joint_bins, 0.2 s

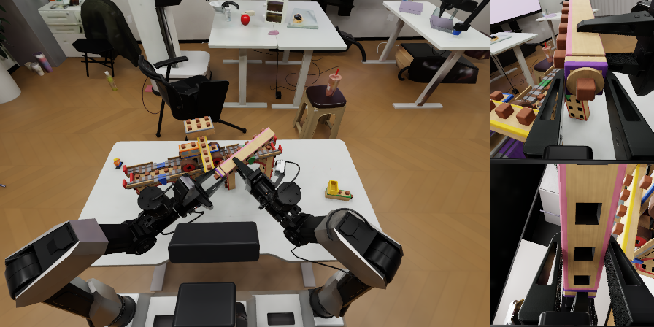R joints 43 96 -35 -73 1 79, 312 -51 307, 74 64 22, 29 0 -96, 31. L joints -47 95 -38 -65 -3 12, 280 0 296, 61 -78 17, -75 -63 -20, 30. Camera -86 -54 804, 62 -4 -78, -4 -100 1

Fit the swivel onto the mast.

128 128 128 129 128 129 0 135 132 132 115 113 127 0
